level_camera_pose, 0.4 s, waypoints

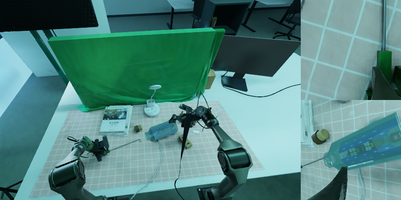R 164 750 450, -50 84 21, 86 51 0, 99. L -328 892 315, 23 96 12, 39 2 -92, 20. Camera 916, -1 75 66, 100 2 0
R541687363450584521586551500099 L418723329523596512539502408020

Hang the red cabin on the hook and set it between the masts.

R541687363450584521586551500100 L418724328524596511539501408019
